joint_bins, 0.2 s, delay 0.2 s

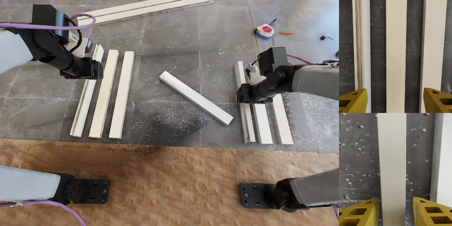R joints 5 103 54 -27 0 6, 343 -281 32, 25 1 -97, -1 -100 -2, 30. L joints -1 98 72 -45 0 -1, 381 301 132, 33 -1 -94, 0 -100 1, 53. Camera 67 6 578, 36 2 -93, 2 -100 -2

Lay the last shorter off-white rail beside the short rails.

130 116 153 91 128 128 85 128 128 128 128 128 128 144
